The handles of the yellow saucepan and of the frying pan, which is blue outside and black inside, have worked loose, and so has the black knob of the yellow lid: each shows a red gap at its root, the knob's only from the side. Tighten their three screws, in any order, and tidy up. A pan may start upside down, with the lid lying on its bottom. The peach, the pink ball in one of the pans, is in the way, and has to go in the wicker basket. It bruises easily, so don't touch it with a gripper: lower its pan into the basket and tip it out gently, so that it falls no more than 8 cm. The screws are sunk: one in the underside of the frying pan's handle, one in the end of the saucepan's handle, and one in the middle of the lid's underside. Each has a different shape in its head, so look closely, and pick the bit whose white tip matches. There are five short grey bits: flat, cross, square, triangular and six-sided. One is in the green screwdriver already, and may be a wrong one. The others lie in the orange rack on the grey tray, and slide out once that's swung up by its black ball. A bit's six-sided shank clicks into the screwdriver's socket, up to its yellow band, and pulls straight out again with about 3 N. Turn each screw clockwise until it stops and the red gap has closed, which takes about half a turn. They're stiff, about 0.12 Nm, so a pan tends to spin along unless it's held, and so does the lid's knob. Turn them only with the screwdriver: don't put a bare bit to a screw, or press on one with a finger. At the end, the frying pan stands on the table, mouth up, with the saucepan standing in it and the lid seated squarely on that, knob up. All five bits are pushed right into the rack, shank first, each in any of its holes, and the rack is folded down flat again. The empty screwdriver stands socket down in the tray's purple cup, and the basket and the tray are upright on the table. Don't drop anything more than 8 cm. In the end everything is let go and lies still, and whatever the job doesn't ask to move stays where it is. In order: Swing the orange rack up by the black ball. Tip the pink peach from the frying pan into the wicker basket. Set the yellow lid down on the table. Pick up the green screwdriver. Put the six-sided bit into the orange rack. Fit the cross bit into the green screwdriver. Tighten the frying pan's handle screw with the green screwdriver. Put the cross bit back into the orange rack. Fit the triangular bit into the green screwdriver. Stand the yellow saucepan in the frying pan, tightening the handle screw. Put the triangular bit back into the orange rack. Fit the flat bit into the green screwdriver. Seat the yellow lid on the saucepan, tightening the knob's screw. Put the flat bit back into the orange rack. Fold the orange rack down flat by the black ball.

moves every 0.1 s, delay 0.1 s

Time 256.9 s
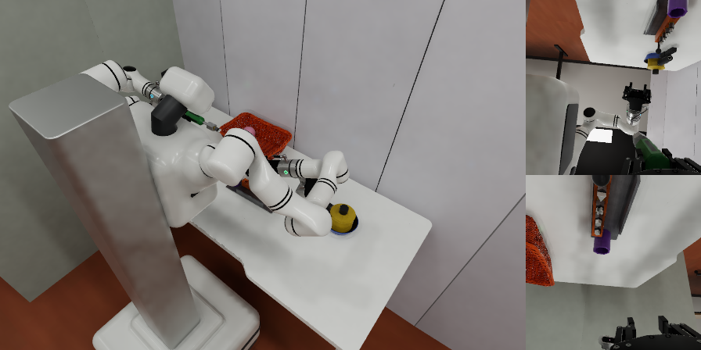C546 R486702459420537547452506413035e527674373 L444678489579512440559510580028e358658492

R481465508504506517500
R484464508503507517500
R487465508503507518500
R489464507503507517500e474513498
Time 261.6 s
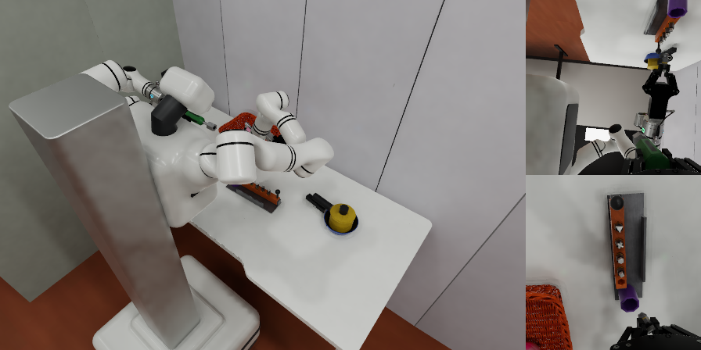C546 R486722478474595517438497421012e531656418 L444678489579512440559510580028e358658492

R500519509491497485490
R499518508491497486490
R498510505494498491490
R497509503497499495490
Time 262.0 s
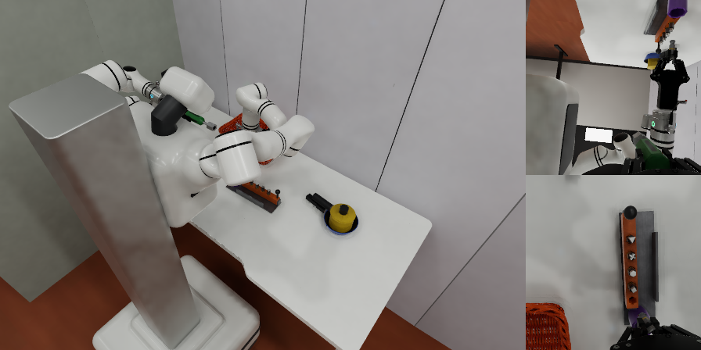C546 R487730481492600505439499420012e522652431 L444678489579512440559510580028e358658492

R499511501498499496490
R498511501498499497490
R498509501498499497490
R499508501498499497490
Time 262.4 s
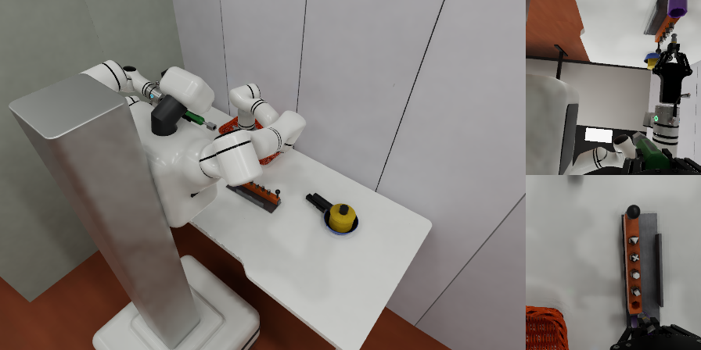C546 R487733481497600502439500420012e518652434 L444678489579512440559510580028e358658492

R498507501
R499507501499499498490
R500508500e495494506
R498505500499499499490e497493505
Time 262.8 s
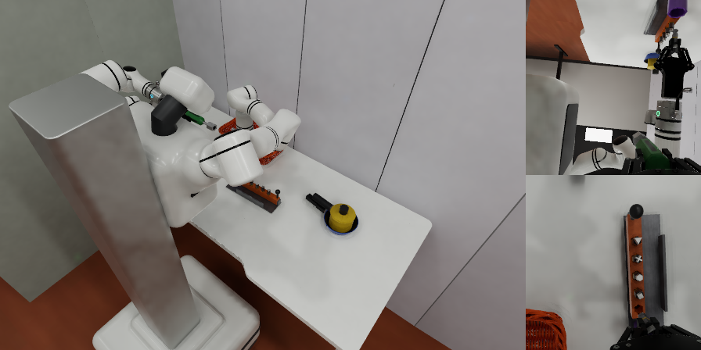C546 R487737481499600500441500420012e515651436 L444678489579512440559510580028e358658492

hold
hold
hold
hold
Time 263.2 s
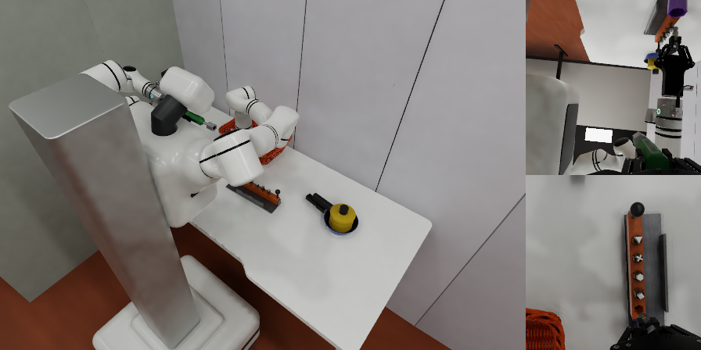C546 R487737482500600500440500420012e515651436 L444678489579512440559510580028e358658492

R500511499
R500519499
R499520497
R498512498
R499510499
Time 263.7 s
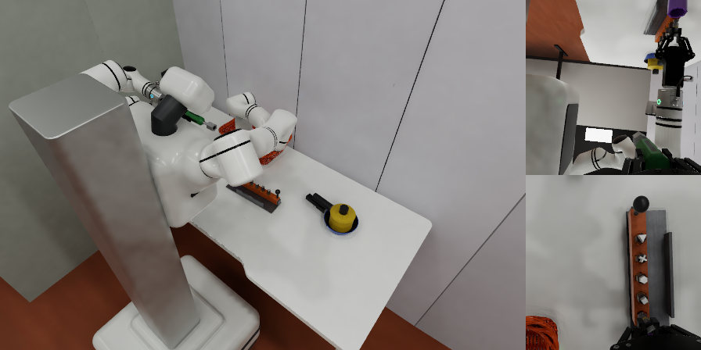C546 R487743481500600500440500420012e514653436 L444678489579512440559510580028e358658492

R500511500
R499510499e498497502
R500506499e500494503
R500503500
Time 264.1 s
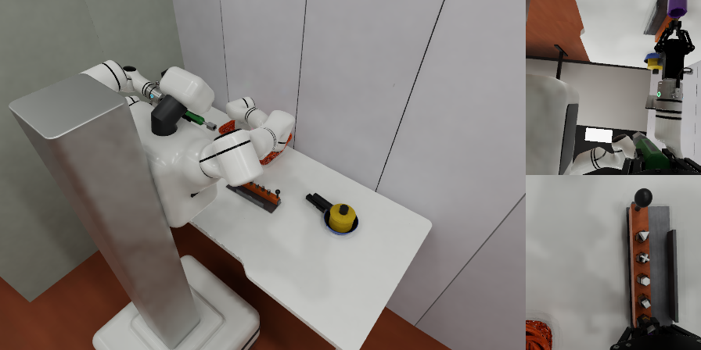C546 R487747481500600500441500419012e513653436 L444678489579512440559510580028e358658492

R500506501
R500507501
R500508500
R500505500
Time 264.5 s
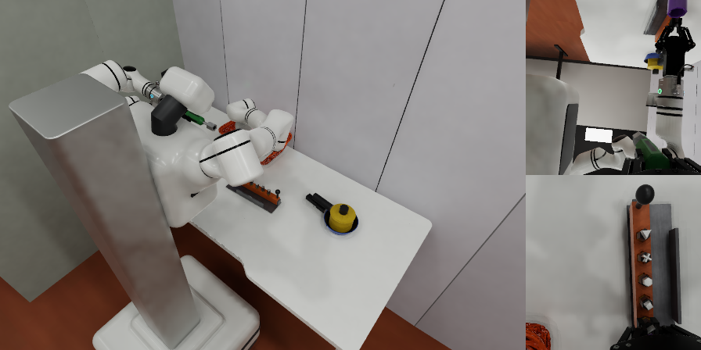C546 R487749482500600500441500420012e512653436 L444678489579512440559510580028e358658492

R500503500
R500503500e499497502
R500503500e499497502
R500502500
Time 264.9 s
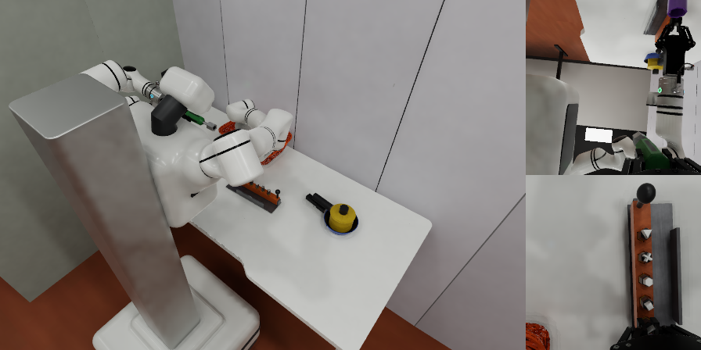C546 R487749482500600500441500419012e512652436 L444678489579512440559510580028e358658492

R500503500
R500503500
R500503500
R500503500
R500503500
R500503500
R500503500
R500503500
R500503500
R500501500500499499516
R500500500500499499516
R500500500500500500513
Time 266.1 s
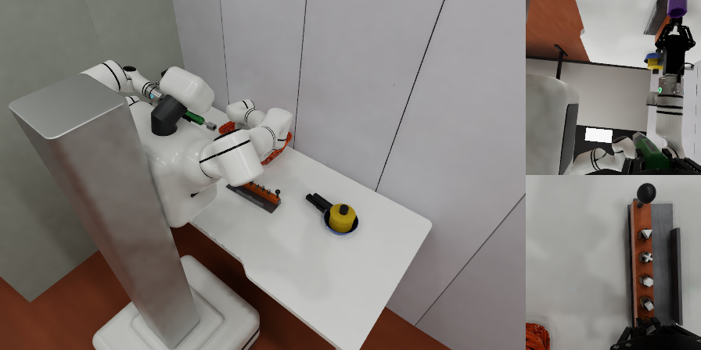C546 R487749482500600500441500419025e512652437 L444678489579512440559510580028e358658492

hold
R502482498500504500510
R505464497500507500510
R512471496500512500506
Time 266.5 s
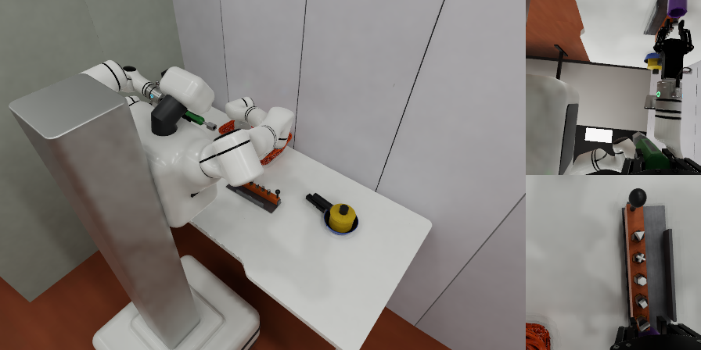C546 R487742481500600499437499422036e515650436 L444678489579512440559510580028e358658492

R516486493500517499500
R515494489500518500500
R515495491500518500500
R516496491500518500500
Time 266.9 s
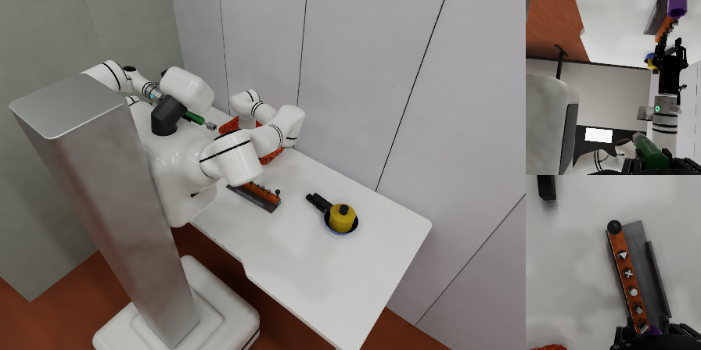C546 R492738477500600500419500442036e521648434 L444678489579512440559510580028e358658492

R515495491500518500500
R515495490500518500500
R515495490500518499500
R515496490500518499500
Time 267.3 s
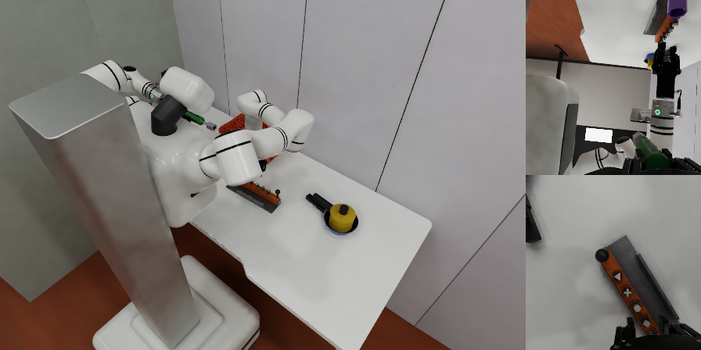C546 R497735474500600500406500465036e526649430 L444678489579512440559510580028e358658492

R515496491500518500500
R515496490500519500500
R515495490500519500500
R515495490500518500500
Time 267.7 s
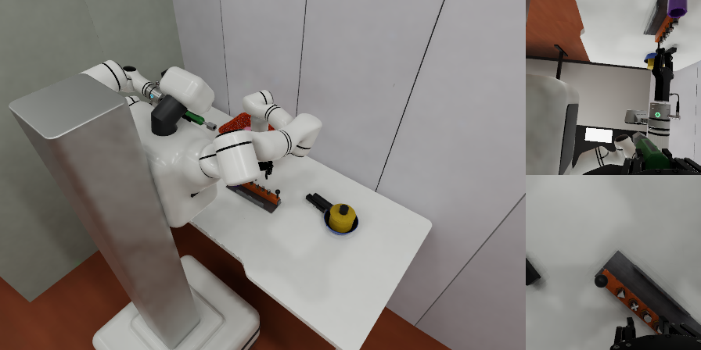C546 R503733470500600500400500492036e530649425 L444678489579512440559510580028e358658492

R516495490500518500500
R515496490500518500500
R515496490500518500500
R515495490500518500500
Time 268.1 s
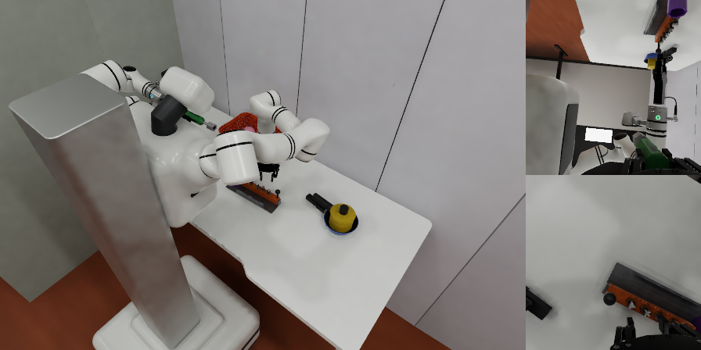C546 R508731466500600500402500519036e534650421 L444678489579512440559510580028e358658492

R515495490499518499500
R509498494499511499500
R507498495500509500500
R509497494500511500500
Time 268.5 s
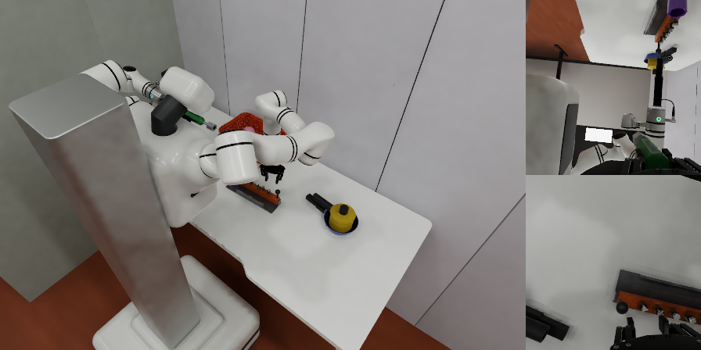C546 R513730463500600500408500540036e536650418 L444678489579512440559510580028e358658492

R510497493500511500500
R505498496500507500500
R505499496500506500500
R506499496500507500500
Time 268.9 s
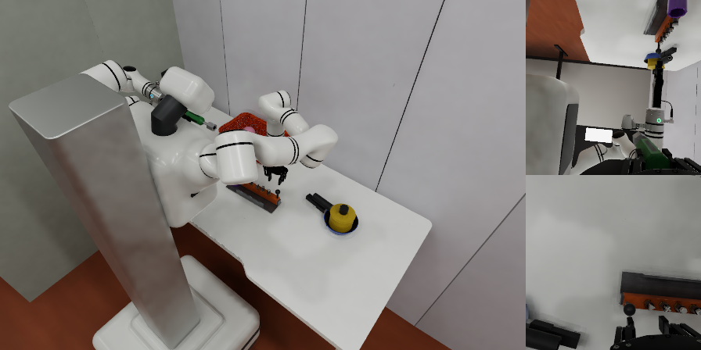C546 R515729462500600500413500549036e538650416 L444678489579512440559510580028e358658492

R507498495500508500500
R507498495500508500500
R506498495500507500500
R503499497500504500500
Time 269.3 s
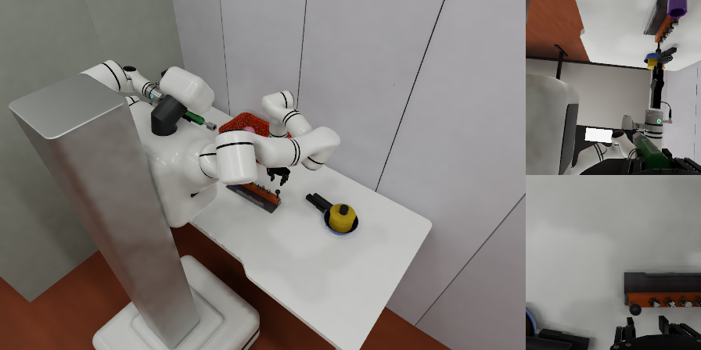C546 R517728460500600500419500559036e539650414 L444678489579512440559510580028e358658492

hold
hold
hold
R501515499
R501530500
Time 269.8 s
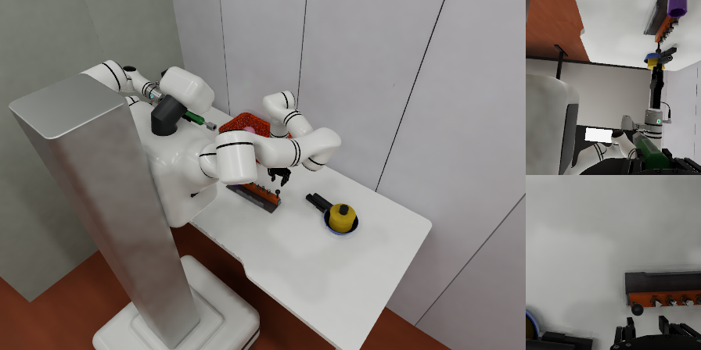C546 R518732460500600500419500559036e538652413 L444678489579512440559510580028e358658492

R499531499
R498526500
R499525500
R498516499
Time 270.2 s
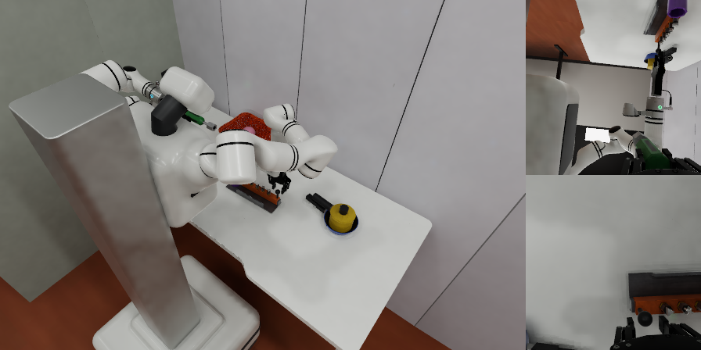C546 R518742460500600500419500559036e537656412 L444678489579512440559510580028e358658492

R498505499
R499501500500500500464
R500501500500500500464
R499501500500500500478
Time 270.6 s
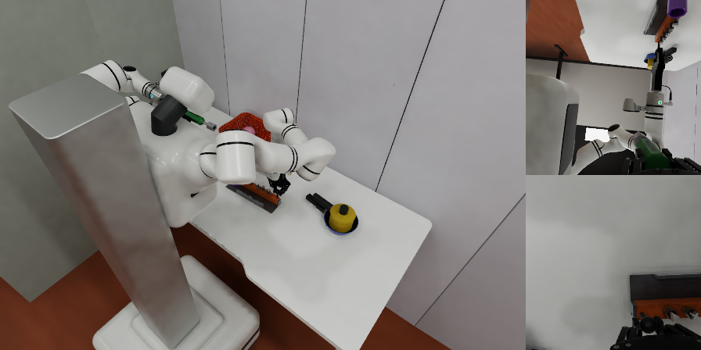C546 R518743460500600500420500559020e536657411 L444678489579512440559510580028e358658492

R499501500500500500481
R499501500500500500482
R499500500500500500481
R495501494
R490502487
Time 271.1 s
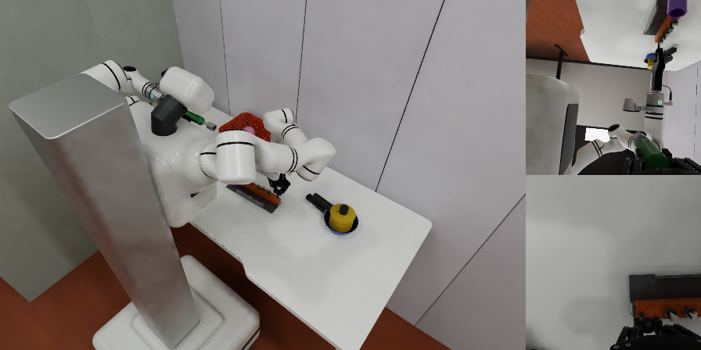C546 R517743460501600501420500560020e536658410 L444678489579512440559510580028e358658492

R488506484
R489508485
R491511488
R492512490
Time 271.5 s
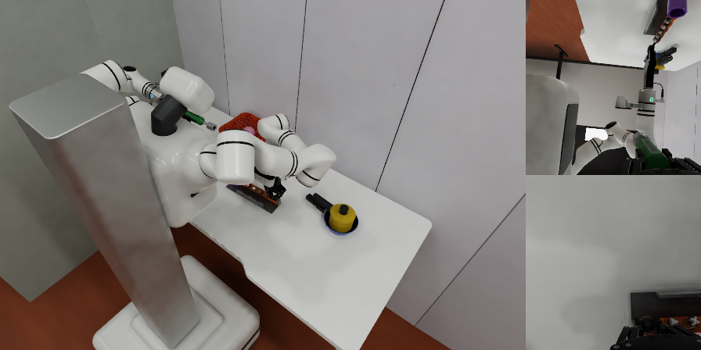C546 R512746453500600500420500559020e536660407 L444678489579512440559510580028e358658492

R494513492
R496512495
R497510496
R499505498
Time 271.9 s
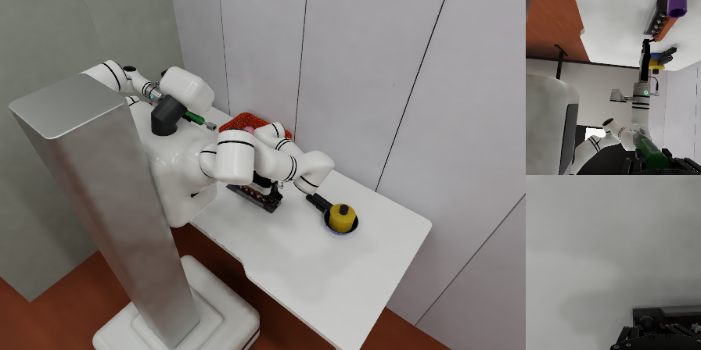C546 R510751450500600500419500559020e535663405 L444678489579512440559510580028e358658492

R499505499
R499506499
R499507499
R499507499
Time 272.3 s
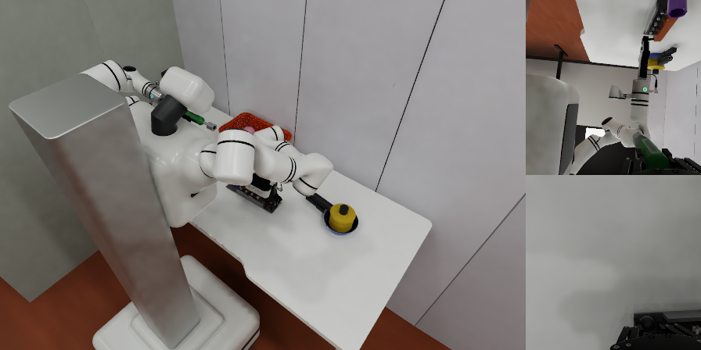C546 R510753450500600500420500559020e534664404 L444678489579512440559510580028e358658492

R499508499
R500505500
hold
hold
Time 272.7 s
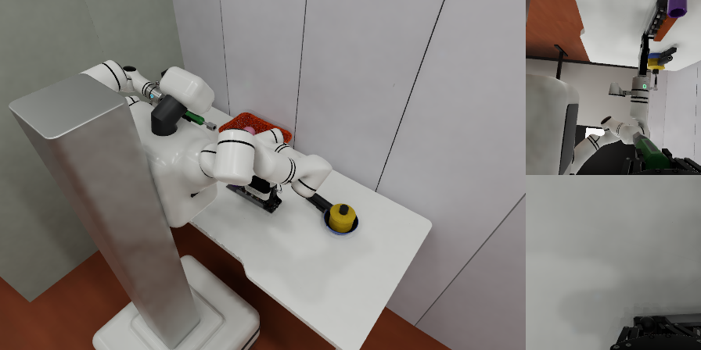C546 R510754450500600500420500559020e534665403 L444678489579512440559510580028e357657492

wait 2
R500501500500500500518 L505506500505501505490
R500501500500500500518 L511512499510501511490
R500501500500500500514 L513514499512501514490
L512515499512501514490
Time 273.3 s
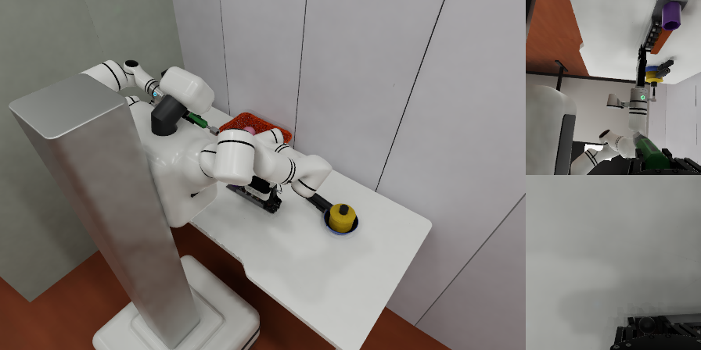C546 R510755450500600500420500560036e534665403 L448681488576528441559510580028e356654494

L512515499512501513490
L513514499512501513490
R500485500 L511512500512501512490
R500470500 L510510500511501510490
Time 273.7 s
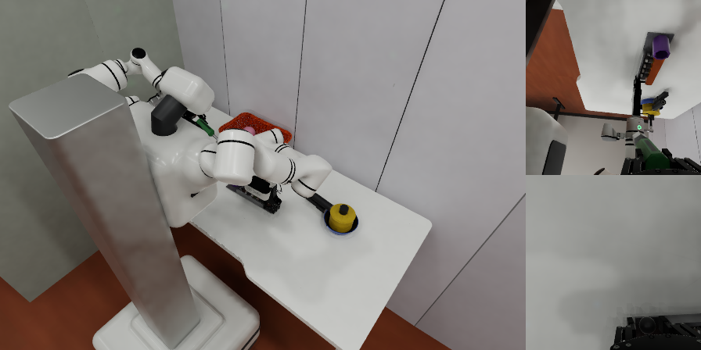C546 R509753449500600500420500559036e534664404 L453687487567551447558508581028e357648499

R502468502 L508510500508501508490
R503483501 L510511500510502510490
R502495501 L512513500512501513490
L514511500513502512490
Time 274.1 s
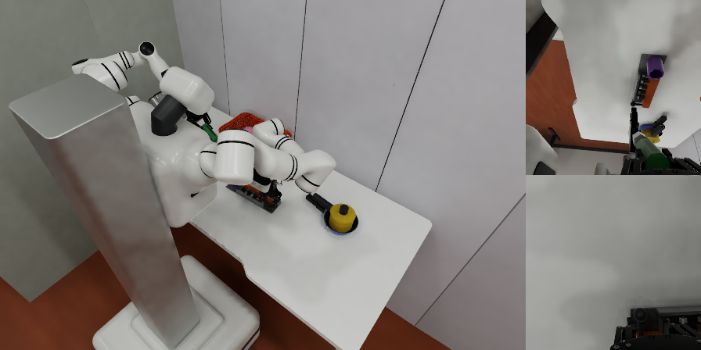C546 R510745449500600500420500559036e536662405 L457692487557568454557507582028e362642506

L514512501513503512490
L515511501513503512490
L515511501513503512490
L515511500513503512490
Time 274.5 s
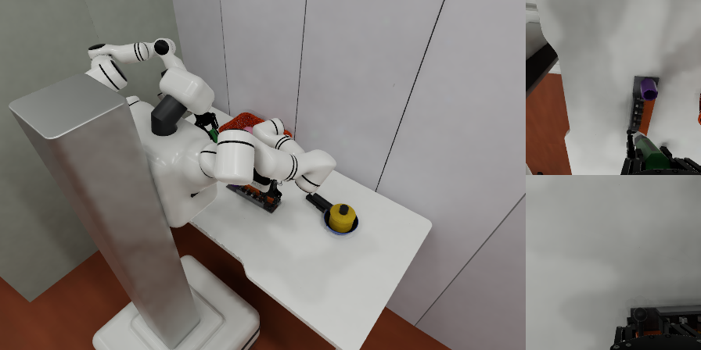C546 R510745450500600500420500559036e536662405 L462699487538587468557505582028e379633516

L515511499513503512490
L516510498513503512490
L516510498513503512490
L516511497512504512490
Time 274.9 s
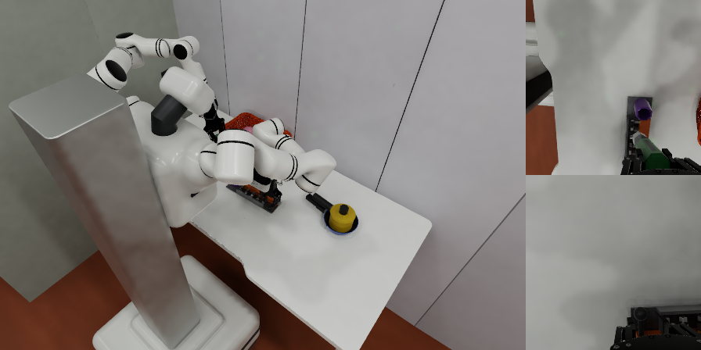C546 R510745450500600500420500559036e536662405 L466704487522596482558502582028e399628519

L516511497512503512490
L516511497512503513490
L514511496511503512490
L510506496507502507490
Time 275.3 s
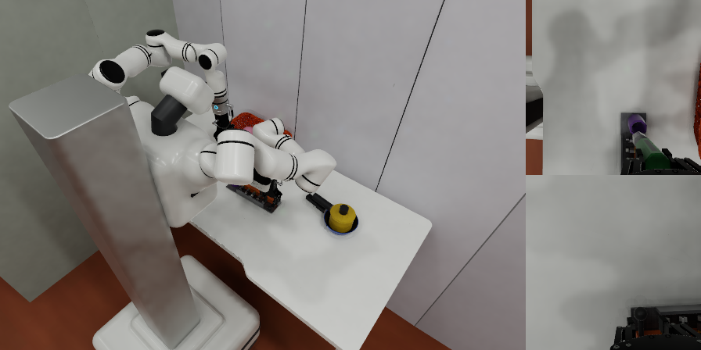C546 R510745450500600500420500559036e536662405 L472709486502600499560500580028e423626515

L506507497504502504490
L503509500503501504490
L503509499503501503490
L503507499503500502490
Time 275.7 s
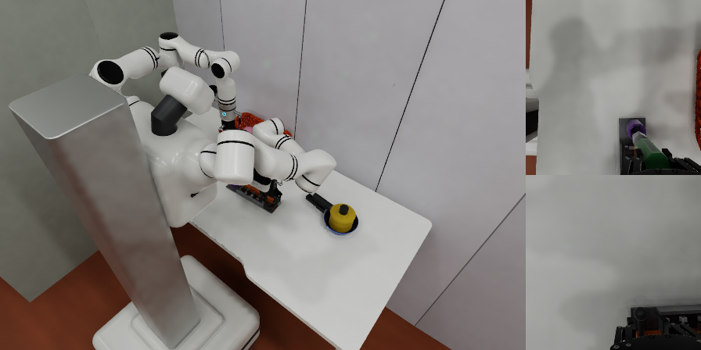C546 R510745450500600500420500559036e536662405 L474712486497600503561499579028e431626510

L502506499502500503490
L503506500502501503490
L503507500502501502490
L502506500502500502490
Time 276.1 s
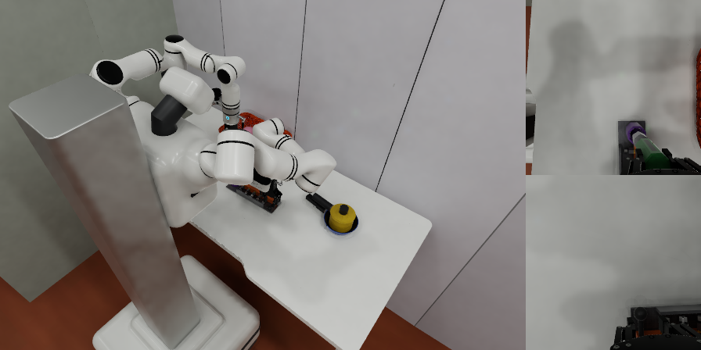C546 R510745450500600500420500559036e536662405 L475715486494600506561499579028e435627508

L501503500
hold
hold
hold
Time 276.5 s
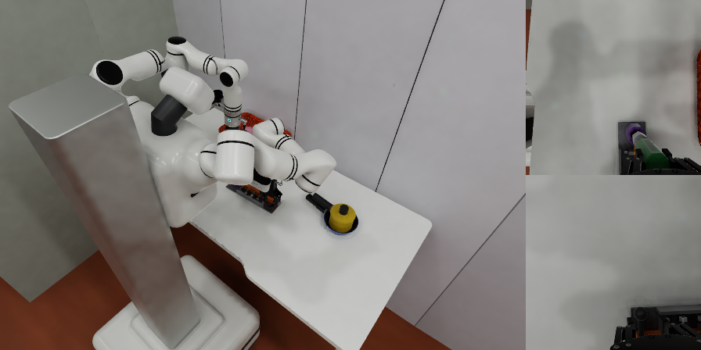C546 R510745450500600500420500559036e536662405 L475715485493600507561499580028e436628507

L501508500500501500490
L502517500
L501520499499501499490
L500519498
L500511498
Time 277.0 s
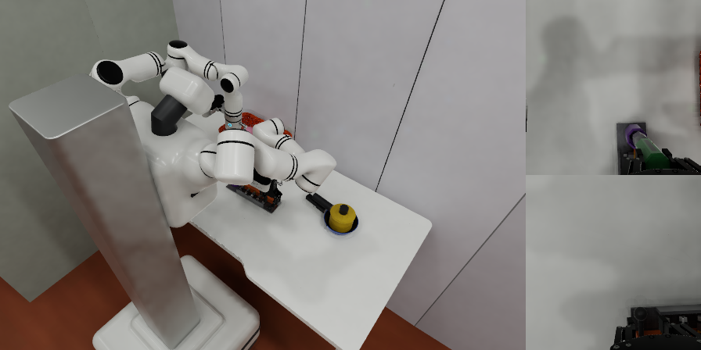C546 R510745450500600500420500559036e536662405 L475722486494600507562499579028e436631506

L501510499
L501512500
L500512499
L500507499
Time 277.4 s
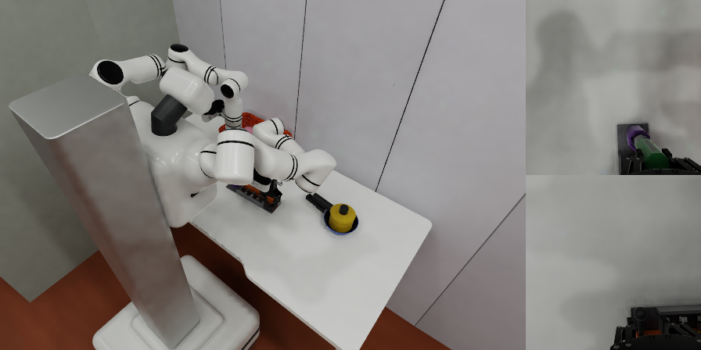C546 R510745450500600500420500559036e536662405 L475727486494600506562499579028e436634506

L500506499
L500507500
L500507500
L500507499
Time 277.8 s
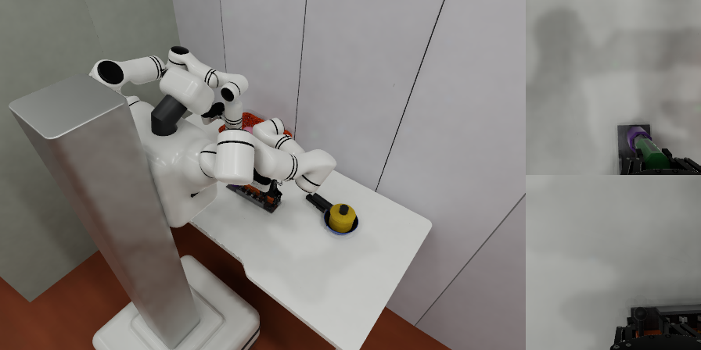C546 R510745450500600500420500559036e536662405 L475729486494600506562499579028e436635506

L500507499
L500506499
L501503500
hold
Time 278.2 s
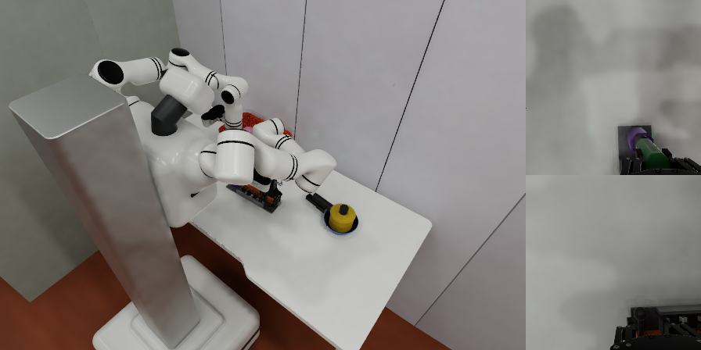C546 R510745450500600500420500559036e536662405 L475731486494600506562499579028e436636505

hold
hold
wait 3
L500500499500500500528
L500500500500500500528
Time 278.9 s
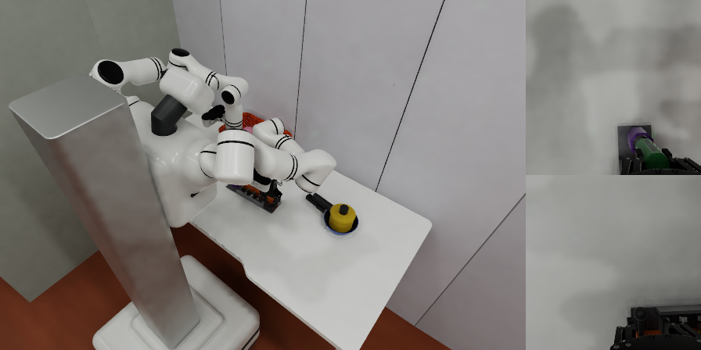C546 R510745450500600500420500559036e536662405 L475731485494600506562499579031e436636505

L500500500500500500524
L500500500500500500507
hold
hold
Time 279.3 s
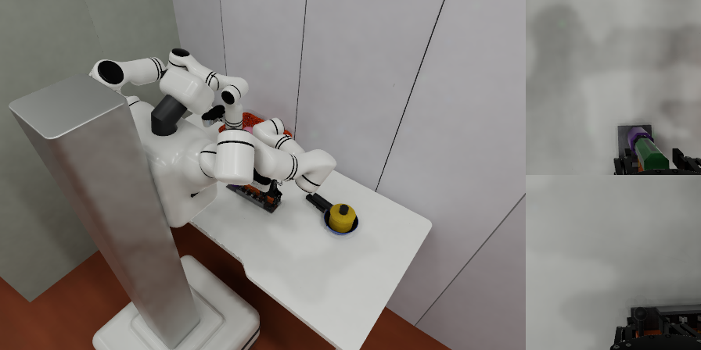C546 R510745450500600500420500559036e536662405 L476731485494600506562499579055e436635505

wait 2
L501486499
L501473498
L503466499
L502466500
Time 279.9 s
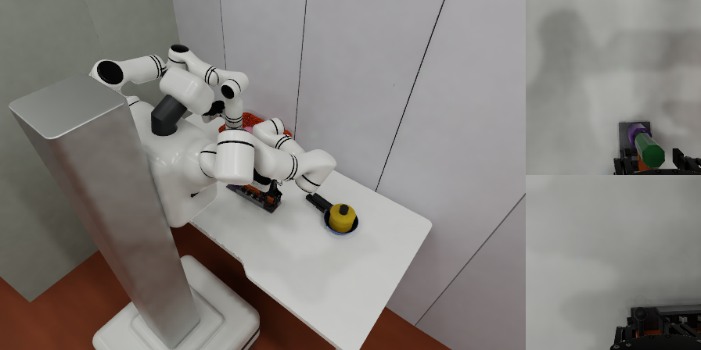C546 R510745450500600500420500559036e536662405 L476722484493600506562500579055e436632506

L502480500
L501494501
hold
hold
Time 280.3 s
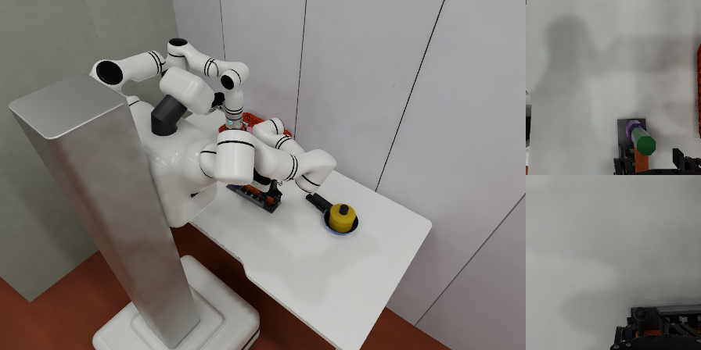C546 R510745450500600500420500559036e536662405 L476718484494600506562499578055e437628506

hold
hold
hold
hold
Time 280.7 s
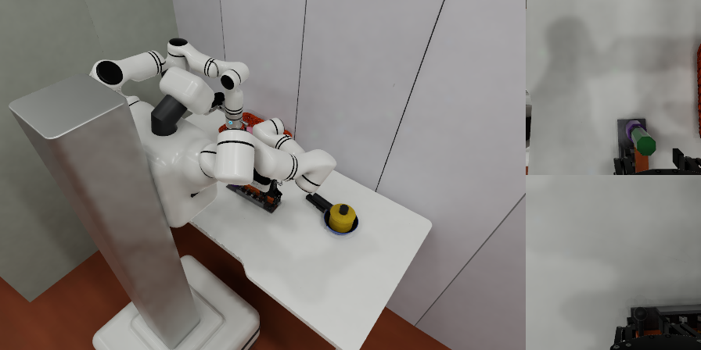C546 R510745450500600500420500559036e536662405 L476717484494600506562499578055e437628506

hold
hold
hold
hold
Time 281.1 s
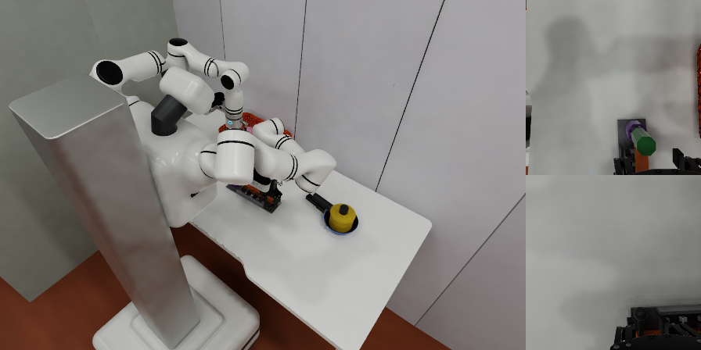C546 R510745450500600500420500559036e536662405 L476717485494600506562499578055e437628506

hold
hold
hold
hold
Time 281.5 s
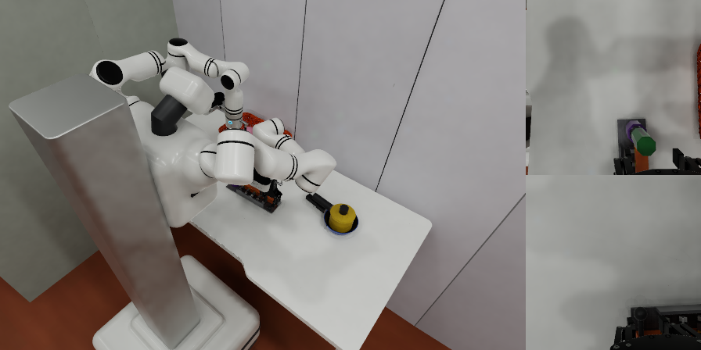C546 R510745450500600500420500559036e536662405 L476717485494600506562499578055e437628506

done
